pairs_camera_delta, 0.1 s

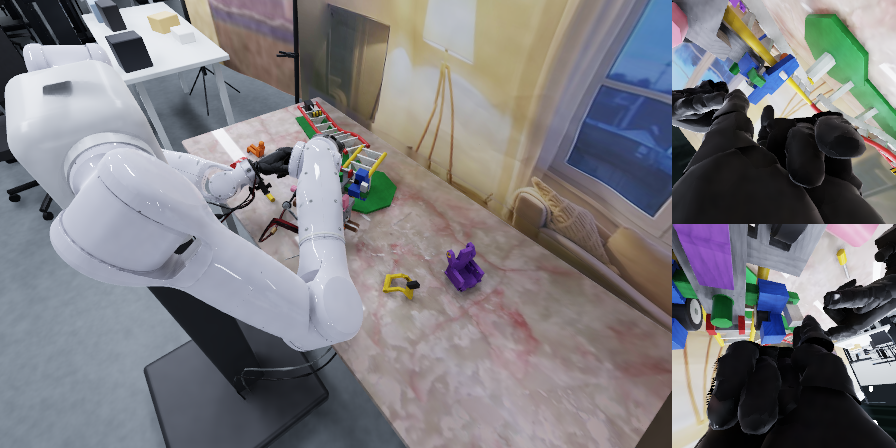R -71 -183 898, -63 15 76, -62 49 -62, 0, tips -3 -146 171, -6 -157 174, -18 -134 104, -4 -136 98, 14 -135 95. L -96 -170 938, 83 20 -52, 50 -67 54, 25, tips 10 136 194, 11 171 182, 1 131 108, 14 131 99, 30 132 94. Camera 773, 0 -66 -75

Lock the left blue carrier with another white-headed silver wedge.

R: position x=+1 y=+6 z=+7 rotation rx=-0.1 ry=+0.2 rz=+0.1 little little_x=+0 little_y=+0 little_z=+0 | L: position x=+0 y=+0 z=+0 rotation rx=+0.0 ry=-0.1 rz=+0.0 grip=+2 thumb thumb_x=+0 thumb_y=+0 thumb_z=+0 index index_x=+0 index_y=+0 index_z=+0
